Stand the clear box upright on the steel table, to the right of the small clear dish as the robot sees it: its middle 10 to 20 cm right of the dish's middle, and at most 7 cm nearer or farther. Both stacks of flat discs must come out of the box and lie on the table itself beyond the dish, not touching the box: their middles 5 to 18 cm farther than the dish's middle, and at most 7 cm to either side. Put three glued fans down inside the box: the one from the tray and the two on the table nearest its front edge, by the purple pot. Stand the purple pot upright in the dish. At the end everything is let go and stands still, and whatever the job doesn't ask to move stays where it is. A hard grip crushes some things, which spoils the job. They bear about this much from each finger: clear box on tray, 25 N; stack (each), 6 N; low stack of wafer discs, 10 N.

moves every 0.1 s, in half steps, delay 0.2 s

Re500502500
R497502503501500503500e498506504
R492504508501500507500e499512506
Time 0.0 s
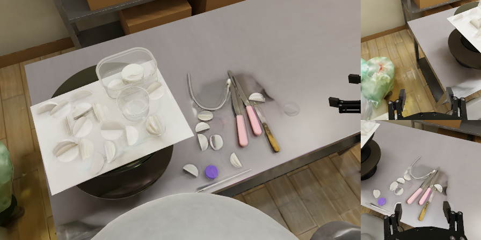C562 R585619324442558557571500571071e629627221 L387618245499558581600500502070e430621139

R486504511502498510500e497520512
R483504514501498512500e497526516
R479504519502496516500e495530522
R471504522503496519500e493536525
R465502524504496519500e492540529
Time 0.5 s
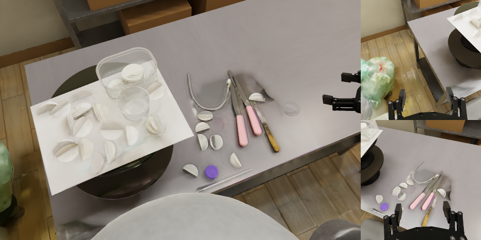C562 R582621327438553557570505572071e628631224 L387618245499558581600500502070e430621139

R457500527504494521500e489542535
R450498528503492523500e488544543
R443496530503490523500e485544548
R434492530505488524500e483544554
R427486531506488522500e480542559
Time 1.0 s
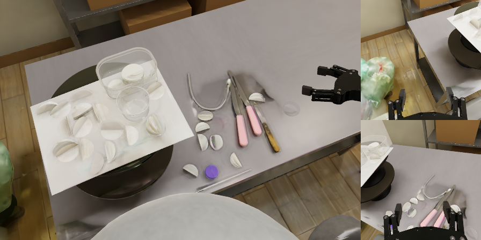C562 R572622333426540554564516575071e626640232 L387618245499558581600500502070e430621139

R421482531504486521500e480538565
R412478527504484521500e477534571
R405474521504482519500e474532574
R401468517503480517500e472526577
R396464513504480515500e472518582
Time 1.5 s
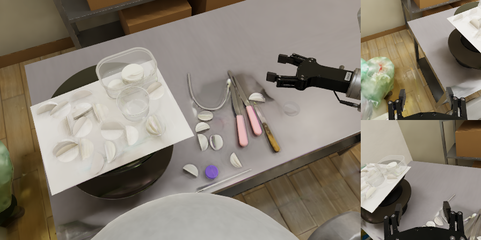C562 R551620340414524545551526582071e621650247 L387618245499558581600500502070e430621139

R392462507506480511500e471510581
R388460501505480509500e469504585
R390458493507480505500e469496585
R390460486505478502500e469488585
R393464481507480499500e470480583
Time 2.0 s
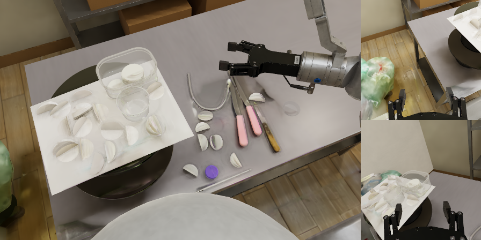C562 R521612342405514528531528591071e613653268 L387618245499558581600500502070e430621139

R398468479509482495500e470472578
R403470472508482492500e471464575
R410476471509484491500e473458571
R416482472510486487500e475454566
R424490473511490485500e478450560
